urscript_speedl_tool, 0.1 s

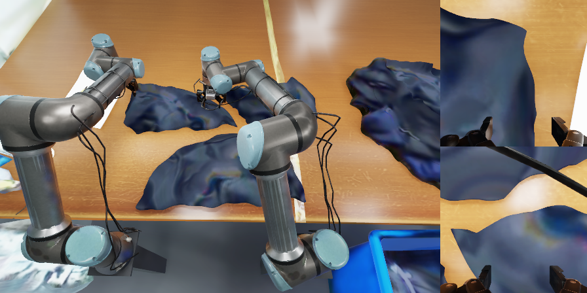R -29 895 778, 0 100 0, -100 0 4, 74. L -472 892 847, 0 100 0, -100 0 1, 75. Camera 1004, 1 86 51, 100 -1 0

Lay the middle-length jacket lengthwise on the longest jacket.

speedl(in_tool([0.000, 0.001, 0.032, 0.00, 0.00, 0.00]), a=5) # right
rq_move(37) # right
speedl(in_tool([0.003, 0.000, 0.028, 0.00, -0.01, -0.07]), a=5) # left
rq_move(37) # left
